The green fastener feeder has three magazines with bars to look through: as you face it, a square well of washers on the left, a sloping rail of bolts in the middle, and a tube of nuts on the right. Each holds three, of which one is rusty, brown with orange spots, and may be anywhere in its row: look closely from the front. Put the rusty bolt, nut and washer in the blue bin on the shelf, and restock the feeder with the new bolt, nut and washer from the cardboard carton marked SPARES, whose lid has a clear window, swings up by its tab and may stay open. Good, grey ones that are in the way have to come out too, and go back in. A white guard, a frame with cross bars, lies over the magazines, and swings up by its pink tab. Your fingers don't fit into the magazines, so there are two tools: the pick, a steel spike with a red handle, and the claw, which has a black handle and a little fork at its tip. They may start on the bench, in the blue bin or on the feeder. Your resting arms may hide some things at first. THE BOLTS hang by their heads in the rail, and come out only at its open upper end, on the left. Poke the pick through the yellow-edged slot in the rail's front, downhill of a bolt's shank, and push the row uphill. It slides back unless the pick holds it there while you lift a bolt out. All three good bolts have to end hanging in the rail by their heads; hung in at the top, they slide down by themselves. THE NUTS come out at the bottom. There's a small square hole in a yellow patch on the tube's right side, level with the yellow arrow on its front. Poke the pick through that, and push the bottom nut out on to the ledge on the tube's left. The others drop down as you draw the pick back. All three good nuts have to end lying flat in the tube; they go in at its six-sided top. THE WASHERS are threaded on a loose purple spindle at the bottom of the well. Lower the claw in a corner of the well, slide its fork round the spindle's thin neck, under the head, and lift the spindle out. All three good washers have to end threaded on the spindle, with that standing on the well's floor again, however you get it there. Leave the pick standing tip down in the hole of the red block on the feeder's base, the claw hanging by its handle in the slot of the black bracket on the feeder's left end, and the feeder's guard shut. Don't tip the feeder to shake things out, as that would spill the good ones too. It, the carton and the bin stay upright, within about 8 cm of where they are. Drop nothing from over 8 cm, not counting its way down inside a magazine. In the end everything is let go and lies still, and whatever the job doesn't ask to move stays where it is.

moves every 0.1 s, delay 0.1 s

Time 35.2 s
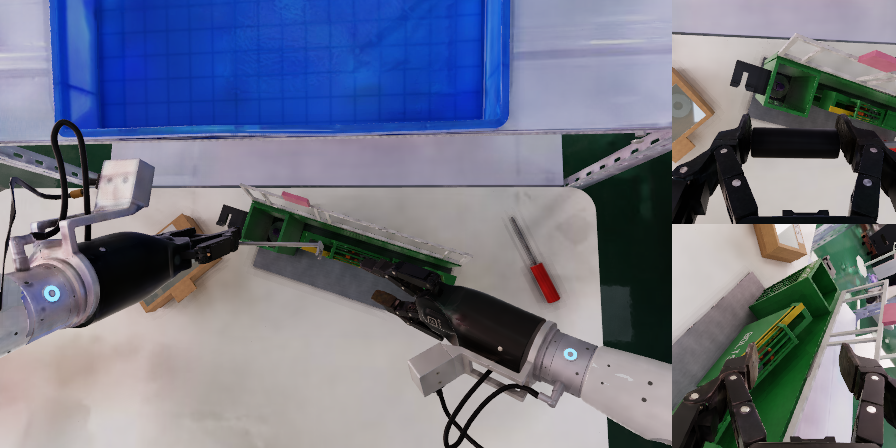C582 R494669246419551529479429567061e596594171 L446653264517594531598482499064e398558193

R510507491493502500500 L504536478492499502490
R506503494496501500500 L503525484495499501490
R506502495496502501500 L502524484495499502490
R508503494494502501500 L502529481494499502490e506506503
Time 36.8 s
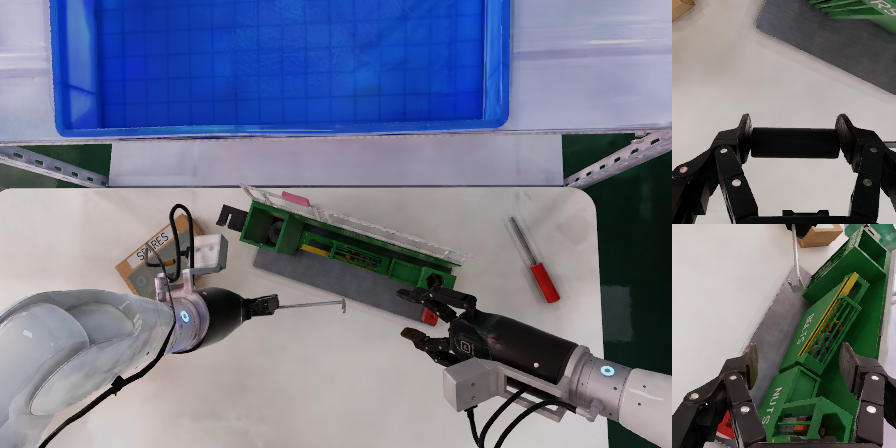C582 R506677234421558520488453588061e601590168 L448694237506600506599493512064e408574197

R509504492494503501500 L504534473494499503490
R507505493495502500500 L503524481495499502490
R506505493495502500500 L504523482496499502490
R508505492494502500500 L503528481496498502490
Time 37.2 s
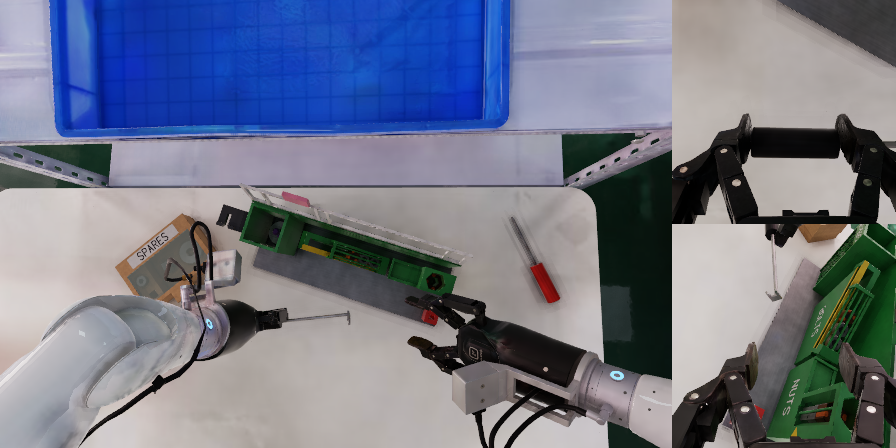C582 R509679231421559519492460591061e602590168 L449704230503600501599497514064e413580197

R510505491493503500500 L504533475495499502490
R512506489491504499500 L503532479496499502490
R513507488490505499500 L504530483497499502490
R514508487490504499500 L503521489
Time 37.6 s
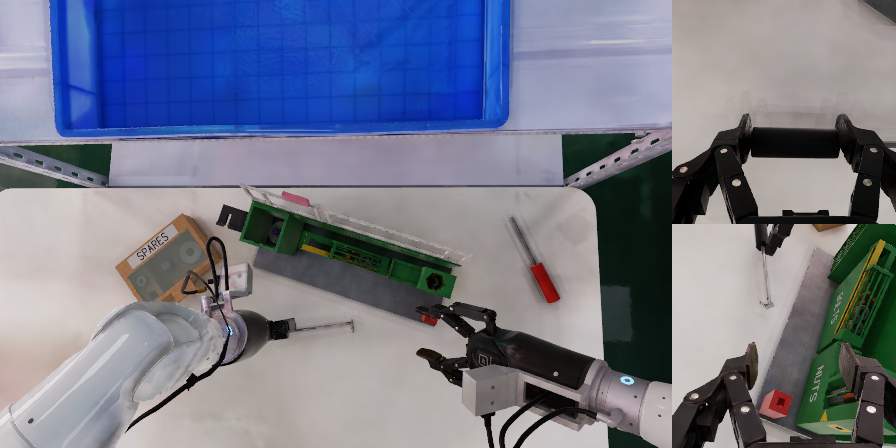C582 R513682227423561516497471596061e604589167 L450715224500600496599501517064e417586196

R515508486490505500500 L502512493
R515508488491505500500 L500505497
R515509487490505499500 L500502498
R513508486490505499500 L501501498500501500515
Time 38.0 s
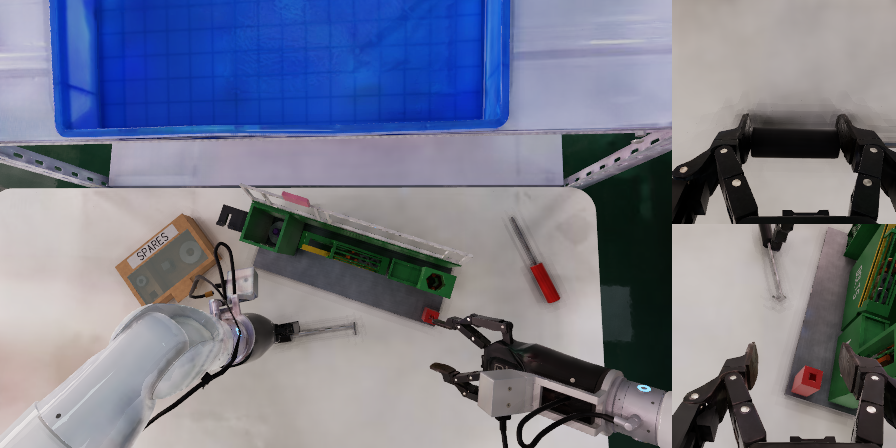C582 R519685221424563512503485599061e605588166 L450719222499600495598501517064e420588195

R512506488491504499500 L501501498500501500515
R511505491493504499500 L500501498500500500514
R508504493495503500500 L498501497499500501505
R506503494496502500500 L499501497
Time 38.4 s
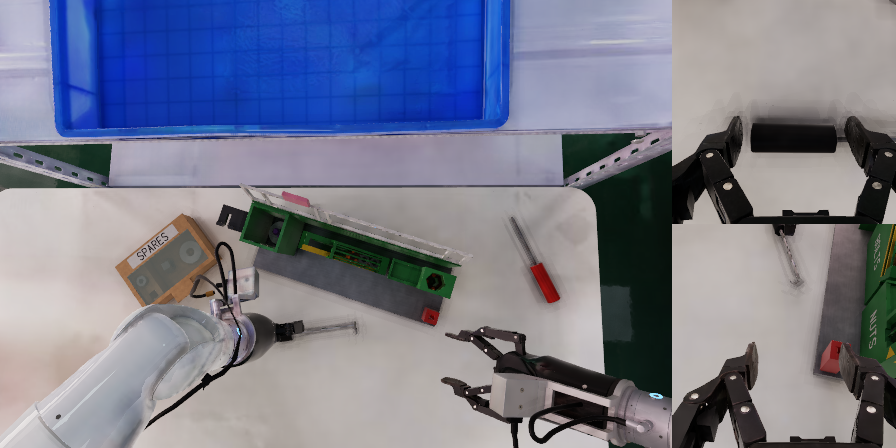C582 R524688217425566509509497600061e606587166 L450719222500600496599501517078e420588195

R505503494496502500500 L500501497
R501501497 L501495498
L500489498
L499476498
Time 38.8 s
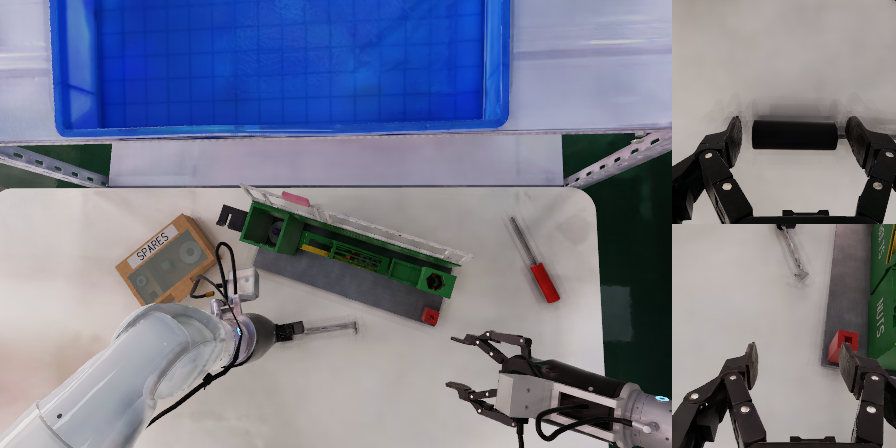C582 R525689215425566508511500599061e606587165 L450718222499600495599502517078e420587196

L498467498
L498471500
L498473501500498499500
L499473499500495498500e486489498
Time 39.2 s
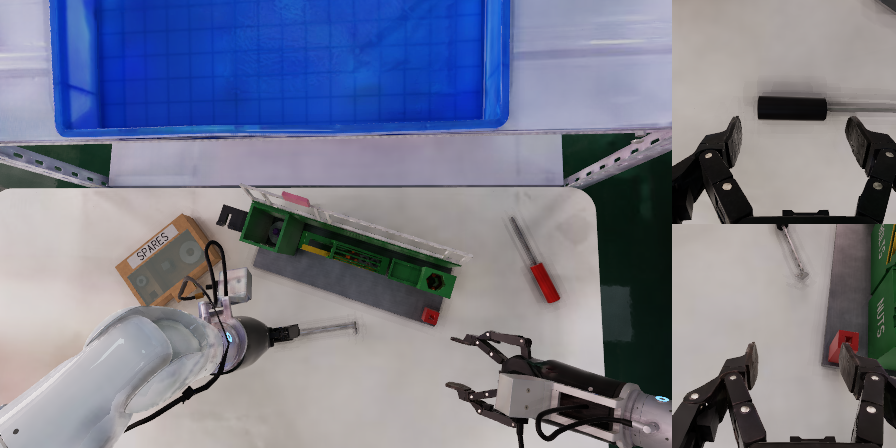C582 R525689215425566508511501599061e606587165 L451706221500600494598501518078e415582197

L498479499500496499500
L498490498498492497490
L499497496497487495490
L496502497497483494481
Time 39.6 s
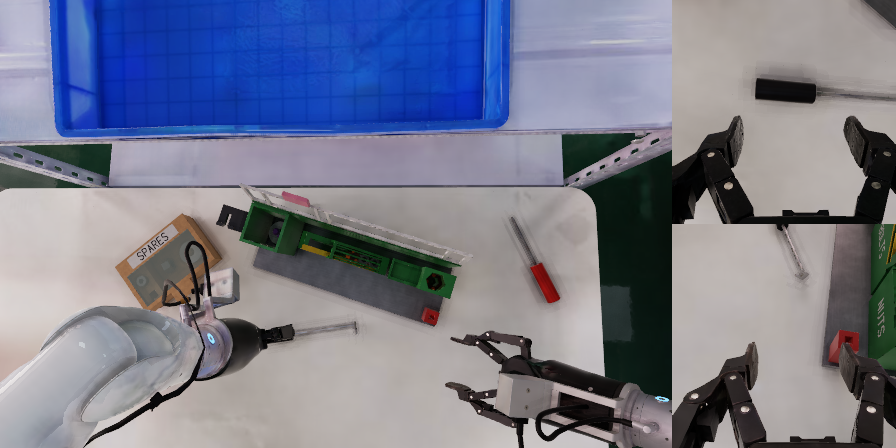C582 R525689215425566508511501599061e606587165 L451700222506600493595496530071e410579195

L497505494496482494481
L497506494496481494481
L498506495496481494488
L497506495496481494494
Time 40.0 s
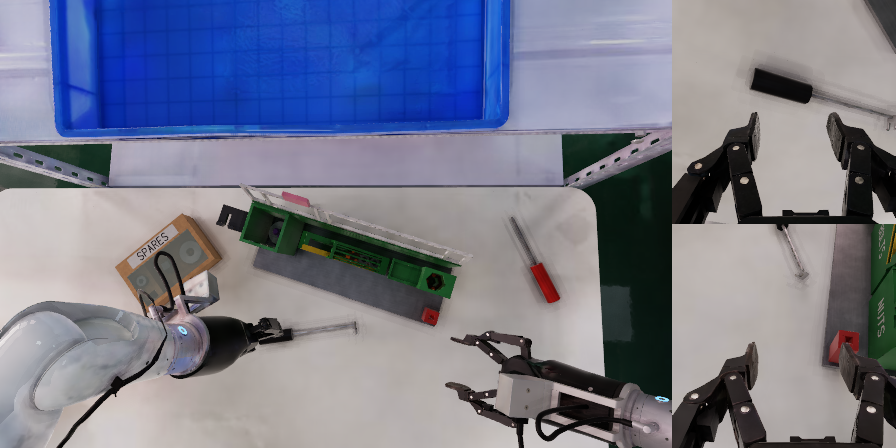C582 R525689215425566508511501599061e606587165 L451701221516598492586491550050e405580192

L497506494495481494500
L498506494495481494500
L498507494495481494500
L498507494496482494500
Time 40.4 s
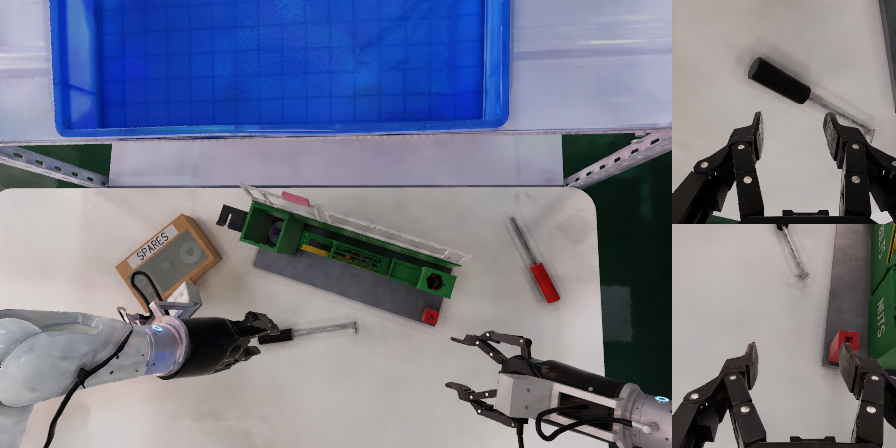C582 R525689215425566508511501599061e606587165 L451702221527596492568487572047e401583187

L497507494495482495500
L498506494495482495500
L498506495495481494500
L498506494495481494500
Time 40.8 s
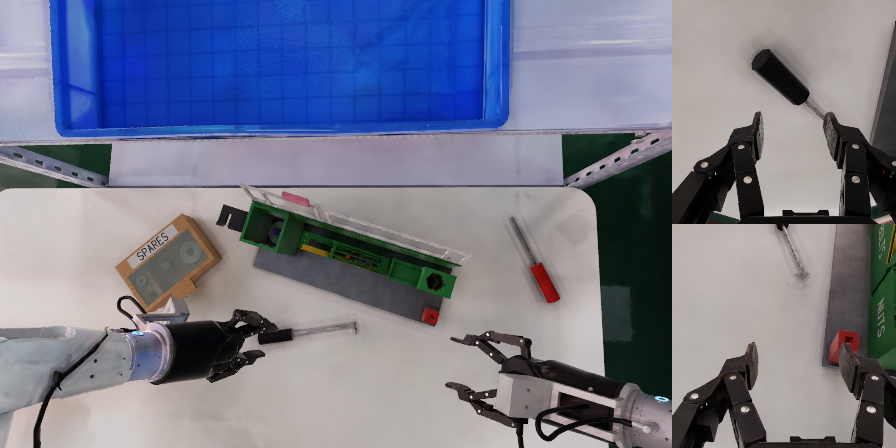C582 R525689215425566508511501599061e606587165 L452703221537593494547487587047e397585181

L497507493495481495500
L498507494495482495500
L499506494495483494500
L499506495494482494500
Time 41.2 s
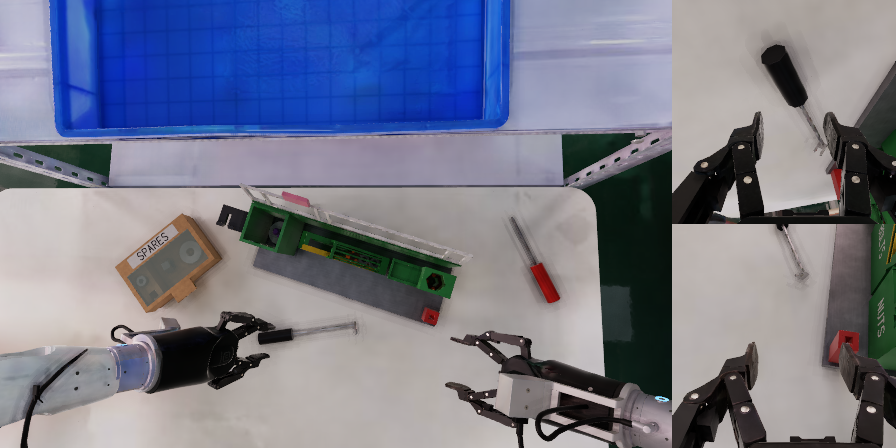C582 R525689215425566508511501599061e606587165 L451705221545589500521490597047e393587175

L498507494494481494500
L498507494495483495500
L497507493495484495500
L499505494496489496500
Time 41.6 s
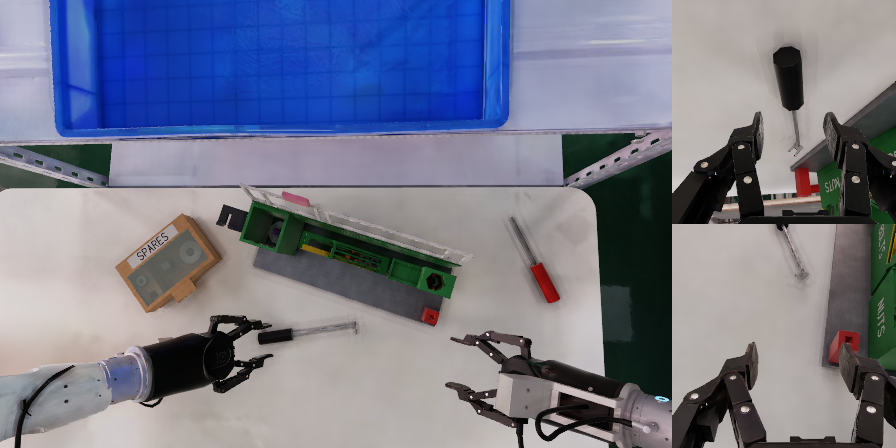C582 R525689215425566508511501599061e606587165 L451706221552585506495496600047e391590169

L499504494496492498500
L500503496498496499500
L501501497
L501501497
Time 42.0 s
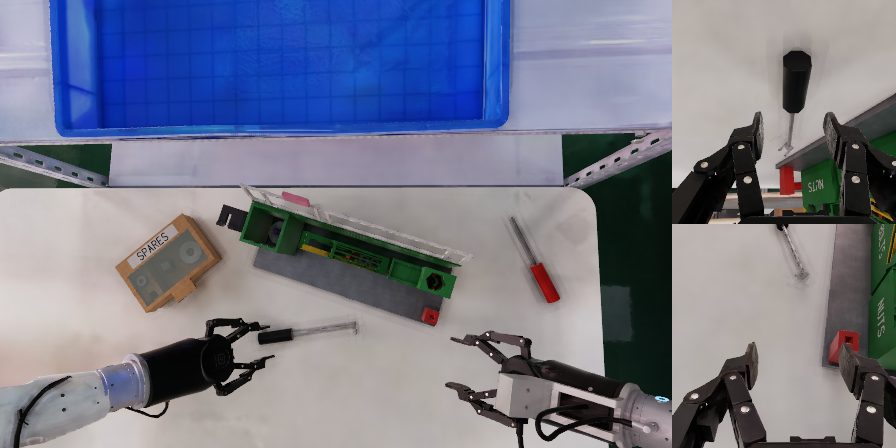C582 R525689215425566508511501599061e606587165 L451707220553584508486499599047e390591166

L500501497
L500501497
L500501497
L500501497
L500501497
L500501498
L500501498
L501501498
L502501498
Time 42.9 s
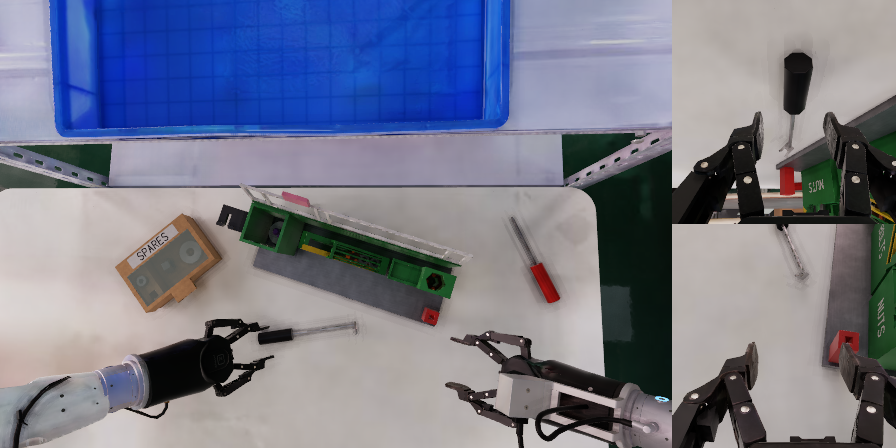C582 R525689215425566508511501599061e606587165 L450707220553584508486499599047e390591166

L502500498
L503504499
L505509500
L509516501499501500500
L512520502
L512518502
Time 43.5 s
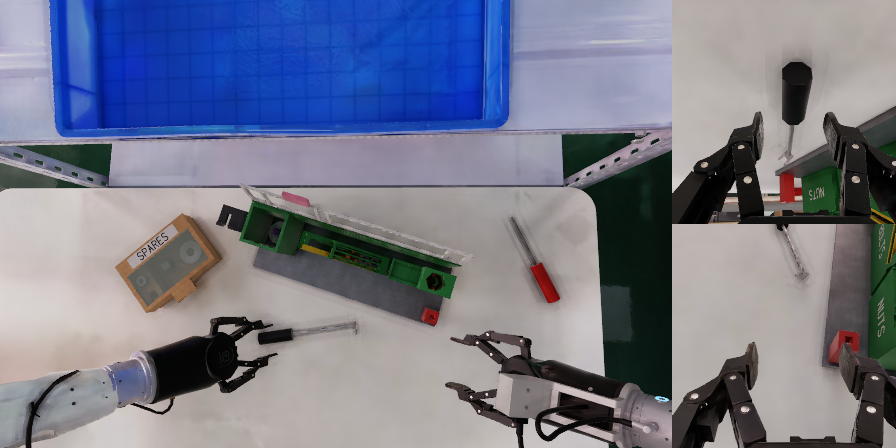C582 R525689215425566508511501599061e606587165 L452713221553585508486499599047e393594168

L510515501
L507510501
L506507500
L505503500
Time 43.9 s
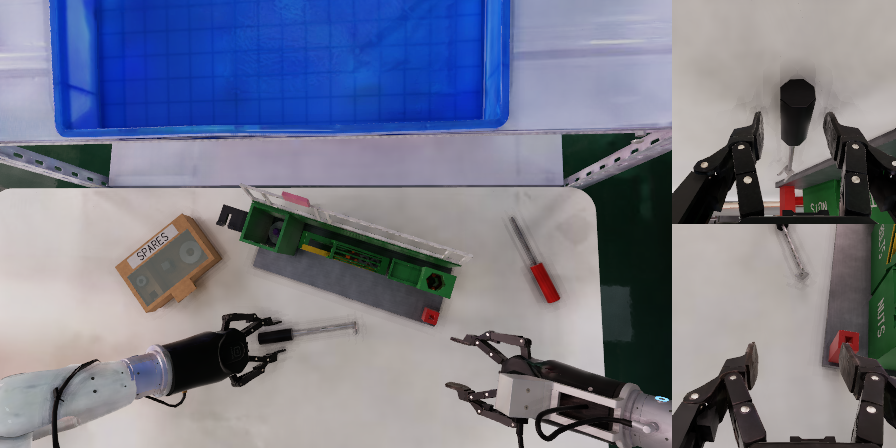C582 R525689215425566508511501599061e606587165 L454717221553585508486500599047e398597171

L504500499
L503500499500501500460
L502500499500501500460
L501500499500501500465
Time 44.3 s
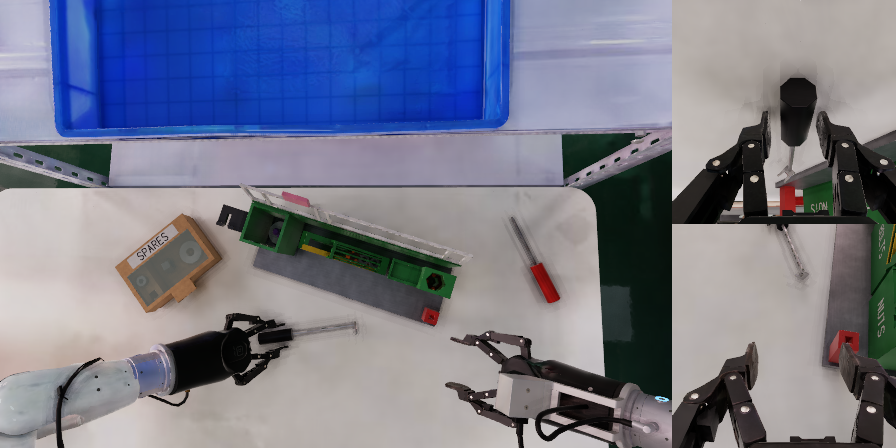C582 R525689215425566508511501599061e606587165 L455717222553584507487500599029e399597171

L501501499500501500479
L501501499499500500479
L501501499499500500479
L501496498
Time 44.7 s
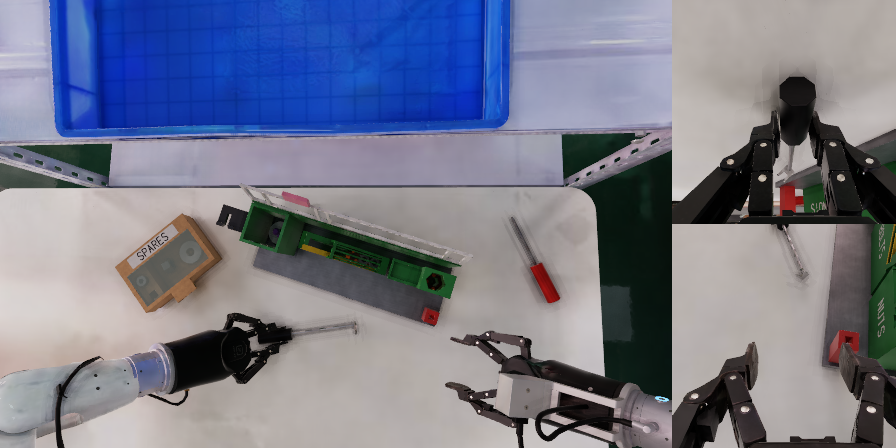C582 R525689215425566508511501599061e606587165 L455717222553584507487500599022e399597171

L501491498
L500482500502503500490
L499477502504505501490
L498477508508509501490
